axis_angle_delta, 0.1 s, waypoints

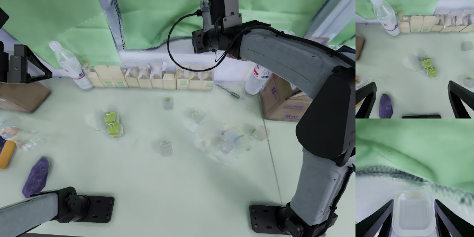R 563 -51 172, 75 30 -59, 35 -94 -2, 53. L 270 350 303, 47 -2 -88, -1 -100 2, 98. Camera 51 1 548, 45 4 -89, 5 -100 -2

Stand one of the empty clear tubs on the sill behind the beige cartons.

right position: 0.0 0.0 0.0; rotation: -0.43 0.90 0.00 0.2; gripper: 6.6
left position: 0.0 0.0 0.0
